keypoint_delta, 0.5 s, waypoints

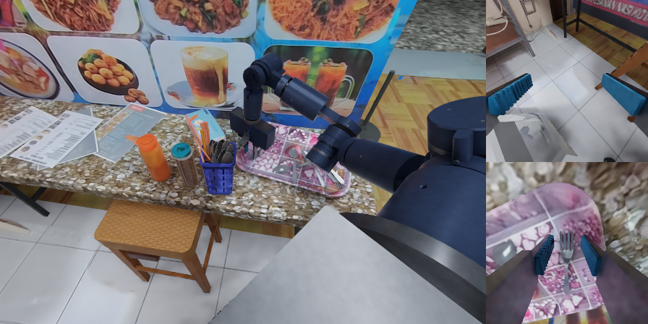R 24 636 583, -1 100 1, -74 -2 67, 36. L -652 840 11, -51 66 55, 75 3 66, 91. Base. Head -42 50. Camera 682, 0 76 65, 100 1 0

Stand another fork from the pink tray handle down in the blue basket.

R499530500499501501499501500 B500500499 E501500
